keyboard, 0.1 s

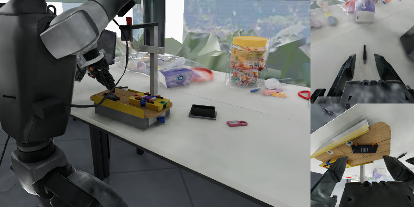R -156 266 789, 34 93 17, -49 1 87, 83. L -183 308 1019, 81 53 24, 28 0 -96, 42. Camera 359, 0 38 92, 100 0 0

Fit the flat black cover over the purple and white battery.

R> d1 f4
